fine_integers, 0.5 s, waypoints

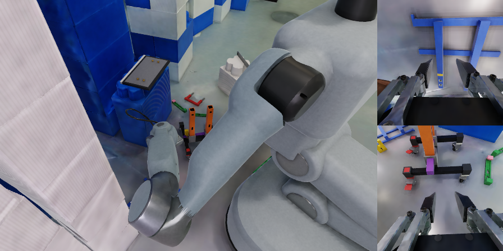R 330 -154 114, 35 61 -71, 87 -50 0, 35. L 331 330 76, 12 15 -98, -99 -5 -13, 43. Camera -143 566 1000, 50 -44 -75, -66 -75 0
32984,-15420,11410,-22507,-13047,-9194,3533,33070,33004,7629,-21443,20199,217,4279

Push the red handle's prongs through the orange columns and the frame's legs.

32975,-15434,11391,-22503,-13060,-9200,3624,34438,37235,6280,-21833,20370,2213,4370
